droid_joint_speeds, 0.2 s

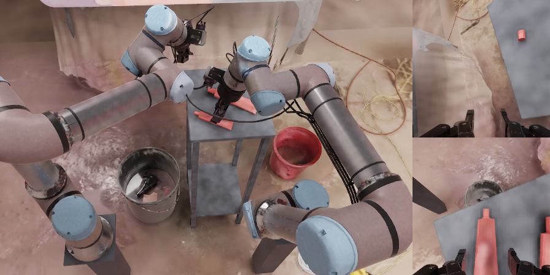R joints 103 -117 119 -99 -77 128, 279 -91 945, 7 24 -97, 92 -40 -3, 58. L joints 37 -90 102 -136 -77 -120, 518 -23 1000, 50 -29 -82, -79 23 -57, 36. Camera -396 54 1892, 52 -9 -85, -10 -99 4

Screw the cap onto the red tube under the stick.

[0.03, 0.03, 0.09, -0.13, 0.00, 0.03, 0.34, 0.00, 0.00, 0.01, 0.00, 0.00, 0.00, 0.59]
